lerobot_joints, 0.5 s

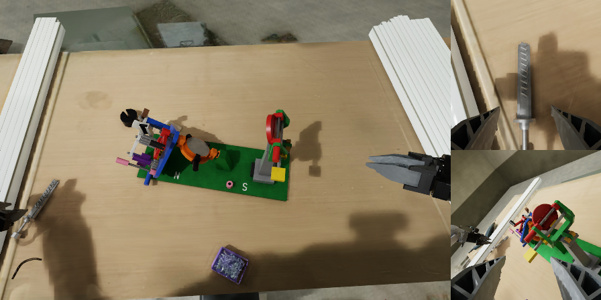R joints -11 36 10 -126 106 42 47, 278 -246 341, 47 81 -35, 53 -58 -62, 42. L joints -18 20 30 -90 -39 36 -49, 308 535 76, 41 -15 -90, -36 -93 -1, 49. Camera 101 15 757, 46 -2 -89, -5 -100 0
{"right_j1.pos": -10.9, "right_j2.pos": 35.6, "right_j3.pos": 10.2, "right_j4.pos": -126.5, "right_j5.pos": 105.7, "right_j6.pos": 42.3, "right_j7.pos": 47.4, "right_grip.pos": 51, "left_j1.pos": -18.4, "left_j2.pos": 19.9, "left_j3.pos": 29.7, "left_j4.pos": -90.2, "left_j5.pos": -39.0, "left_j6.pos": 35.8, "left_j7.pos": -49.3, "left_grip.pos": 59}

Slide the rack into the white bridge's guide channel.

{"right_j1.pos": -10.9, "right_j2.pos": 35.6, "right_j3.pos": 10.2, "right_j4.pos": -126.5, "right_j5.pos": 105.7, "right_j6.pos": 42.3, "right_j7.pos": 47.4, "right_grip.pos": 50, "left_j1.pos": -19.1, "left_j2.pos": 18.1, "left_j3.pos": 32.7, "left_j4.pos": -88.9, "left_j5.pos": -40.8, "left_j6.pos": 34.7, "left_j7.pos": -47.2, "left_grip.pos": 60}
